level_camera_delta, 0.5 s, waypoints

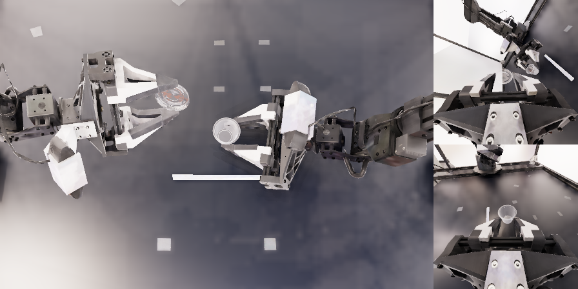R 18 763 227, -93 35 14, 16 2 99, 31. L -67 623 237, 98 11 17, -3 89 -45, 46. Camera 798, 0 96 27, 100 1 0

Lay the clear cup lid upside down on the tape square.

R502526501501500499469 L476601524404471500454
